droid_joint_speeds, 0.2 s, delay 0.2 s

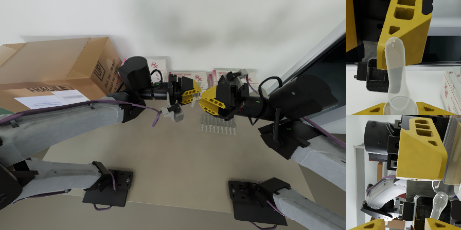R joints 23 67 38 36 -60 90, 234 -55 316, 12 99 6, 11 4 -99, 28. L joints -34 90 56 32 54 90, 279 -39 291, 3 -100 -2, -3 2 -100, 18. Camera 51 9 555, 47 7 -88, 8 -100 -4

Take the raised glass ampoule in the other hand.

[0.02, 0.01, 0.00, 0.04, 0.02, -0.01, 0.70, 0.00, 0.02, -0.04, 0.07, -0.01, -0.02, 0.88]
